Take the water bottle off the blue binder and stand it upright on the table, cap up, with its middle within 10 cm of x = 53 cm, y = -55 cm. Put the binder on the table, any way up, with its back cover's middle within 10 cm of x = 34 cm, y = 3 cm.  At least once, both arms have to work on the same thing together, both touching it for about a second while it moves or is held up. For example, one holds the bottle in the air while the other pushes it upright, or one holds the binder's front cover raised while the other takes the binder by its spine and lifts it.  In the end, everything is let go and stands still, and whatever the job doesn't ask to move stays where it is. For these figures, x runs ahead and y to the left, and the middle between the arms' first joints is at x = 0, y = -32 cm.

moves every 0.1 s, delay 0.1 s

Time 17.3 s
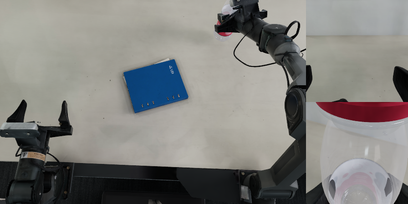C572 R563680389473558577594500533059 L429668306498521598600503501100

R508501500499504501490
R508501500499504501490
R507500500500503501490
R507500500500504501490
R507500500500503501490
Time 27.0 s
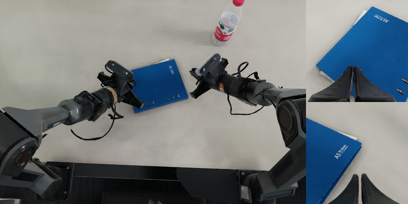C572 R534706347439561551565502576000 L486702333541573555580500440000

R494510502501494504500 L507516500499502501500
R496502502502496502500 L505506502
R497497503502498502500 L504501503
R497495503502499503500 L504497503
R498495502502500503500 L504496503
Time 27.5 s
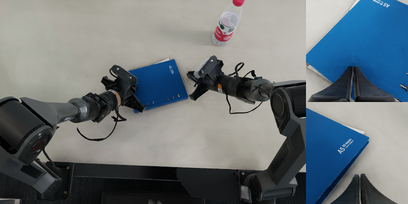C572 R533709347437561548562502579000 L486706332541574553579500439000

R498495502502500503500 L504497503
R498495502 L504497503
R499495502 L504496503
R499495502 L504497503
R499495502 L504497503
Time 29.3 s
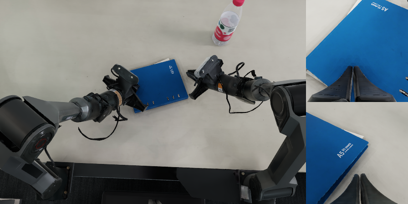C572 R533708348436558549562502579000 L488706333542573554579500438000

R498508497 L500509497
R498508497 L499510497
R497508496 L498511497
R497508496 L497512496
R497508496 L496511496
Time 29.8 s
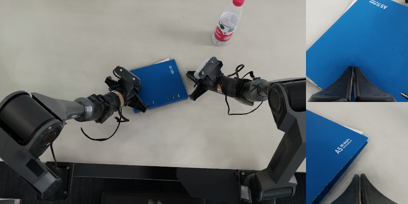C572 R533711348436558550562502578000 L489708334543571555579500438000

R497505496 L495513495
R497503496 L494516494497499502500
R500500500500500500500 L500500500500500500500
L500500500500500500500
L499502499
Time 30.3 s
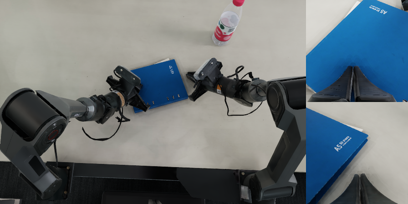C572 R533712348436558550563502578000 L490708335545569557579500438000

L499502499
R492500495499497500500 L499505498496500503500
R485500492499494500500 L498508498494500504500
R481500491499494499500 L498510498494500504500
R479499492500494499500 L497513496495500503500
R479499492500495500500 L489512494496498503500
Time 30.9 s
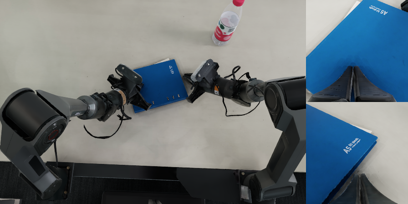C572 R528712345433559546558502581000 L491708336544570556578500438000

R480499493500496500500 L481512491496497503500
R472498489500494501500 L470512488496495503500
R466497486501493501500 L462512486496493503500
R459497484501493502500 L454512484495491503500
R455496484502493502500 L450512483495489503500
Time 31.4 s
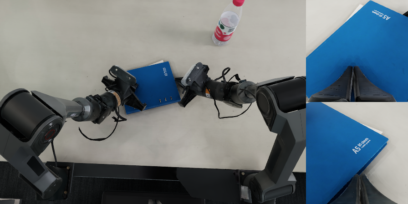C572 R519713341431559542554503584000 L484708335541570559582500443000

R452496485502493502500 L447512483495488503500
R451497485502493501500 L446511483495487503500
R451496487502494501500 L446512484495486503500
R451496488502494502500 L446512484494486503500
R451496490502495502500 L447511485494485503500
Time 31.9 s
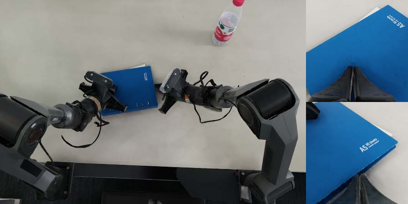C572 R499713335426557536546503589000 L463708333529569566592500460000

R451496492502496502500 L447511485494485502500
R451496493502497501500 L449511486495484502500
R452496494501497501500 L450511487495484502500
R452495495 L452510488494484502500
R451495495501498502500 L453510488494484501500
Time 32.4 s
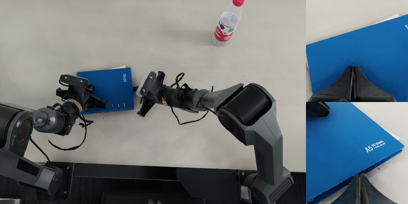C572 R480713333424556534542501591000 L444708333513569571598500481000

R450495496 L454510488494483501500
R451495498 L455510489494483501500
R451494499500501502500 L455510490494484500500
R451494499 L455510491494484500500
R453495499500502502500 L458510492494484500500
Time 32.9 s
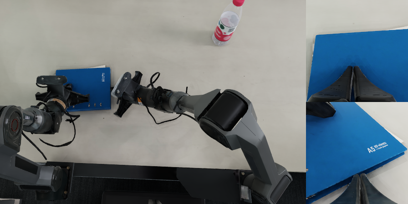C572 R461713334423554535541500591000 L426708334496569572600501504000

R456494501500502502500 L462509493494486500500
R462494501 L467509494494488499500
R466494501500501502500 L470509493495489499500
R473494500 L478509493495492499500
R479495500 L483509493495494499500
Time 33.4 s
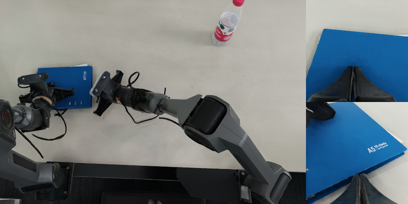C572 R448713335423553536543500590000 L414708335485570570598501520000

R486495499 L491509493495496499500
R491495499 L496509492495498499500
R495495498 L499509492495499499500
R495495498 L499509492495499499500
R495495498 L500509492495499499500
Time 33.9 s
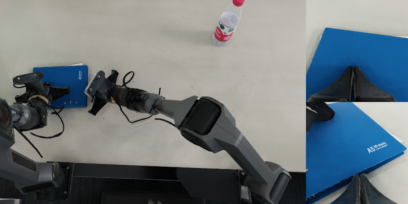C572 R446713335423553536543500590000 L412708336484570570598501521000

R495495498 L500509492495499499500
R495495498 L499509492495499499500
R495495498 L499509492495499499500
R495495498 L499509492495499499500
R495495498 L499509492495499499500
R495495498 L499509492495499499500
R496495498 L500509491495499498500
R496495498 L500509491495499499500
R497496498 L500509491495499499500
R497496498 L500509491495499499500
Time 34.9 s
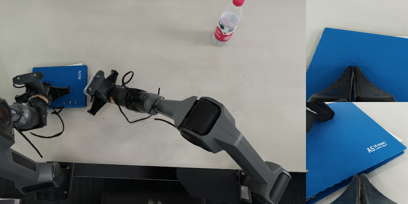C572 R446713335424554536544501590000 L412708336484570570598501522000

R497496498 L500509491495499499500
R497496498 L499509491495499499500
R497496498 L499509491495499499500
R497496498 L499509491495499498500
R497496498 L500509491495499498500
R497496498 L500509491495499499500
R498496500 L501509491495499499500
R499496500 L500509491495499499500
R499496500 L500509491495499498500
R499497501 L500509491495499498500
R506493498 L501502491495499499500
R513490495 L501494491495499499500
R523480491501501502500 L502482489495500499500
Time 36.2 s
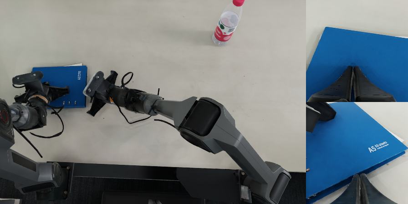C572 R447712334423553536543502590000 L412708334484571568597501522000

R529471491502501503500 L502470490497499499500
R529465492503501504500 L502464488
R527462493504501504500 L503463485
R521468496503501503500 L503471485
R518474499502501502500 L504478486
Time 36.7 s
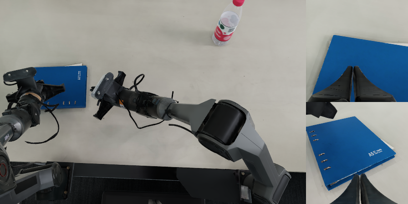C572 R454697328420547537543501590000 L413694331483572568597501523000

R513487502 L502488490
R511497503 L501495494
R510503504 L500498497
R509505504 L500499498
R509504504 L500499498
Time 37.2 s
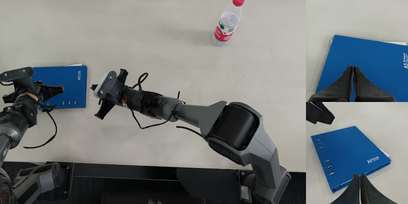C572 R455692328419545538543501590000 L413691329484573567598501522000

R508503504 L499499498
R508503504 L499499498
R508503504 L500499498
R508503505 L500499498
R508503505 L500499498
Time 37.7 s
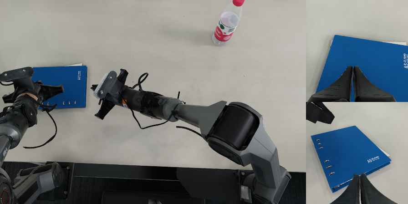C572 R456692328419545538543501590000 L413691329484573567598501522000

R507503504 L499499498
R506503503 L499499498
R506503502 L500499498
R506502502 L500499498
R505502502 L500499498
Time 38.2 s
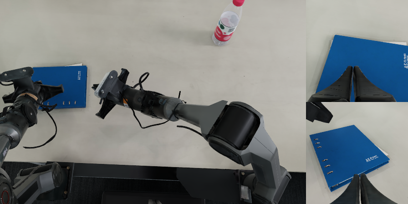C572 R456693328420546538543501590000 L413691329484573567597501522000

R505502502 L499499498
R505502503 L499499498
R505502502
R505502502
R505502502
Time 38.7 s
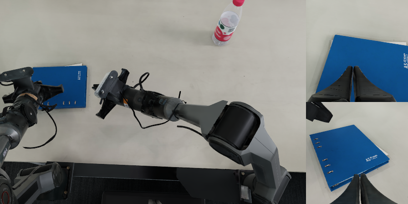C572 R456693328420546538543501590000 L413691329484573567597501522000

R505502503
R505502503
R504502502
R504502502
R504502502
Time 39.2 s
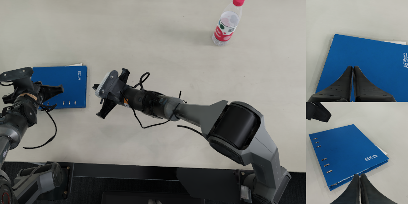C572 R457693328420546538544501590000 L413691329484573566597501523000

R503501502
R503501501
R503501501
R503501501
R503501501
R503501502
R502501502
R502501501
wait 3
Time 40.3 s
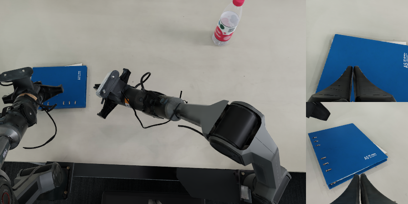C572 R457693328420546539544501590000 L413691329484573566597501523000

hold
hold
hold
hold
hold
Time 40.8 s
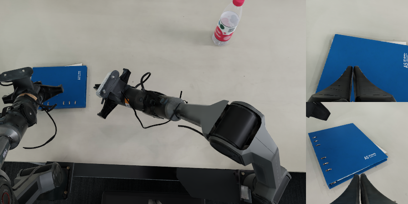C572 R457693328420546538544501590000 L413691329484573566597501523000

done
